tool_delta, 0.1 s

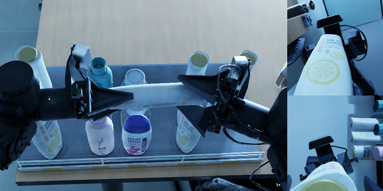R 92 547 340, -90 5 44, 5 100 -1, 80. L -10 547 326, 99 -3 10, 1 -94 -34, 51. Camera 872, 3 85 52, 100 -4 0

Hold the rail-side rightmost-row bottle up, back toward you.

R500503500500500500501 L503505499500502567460
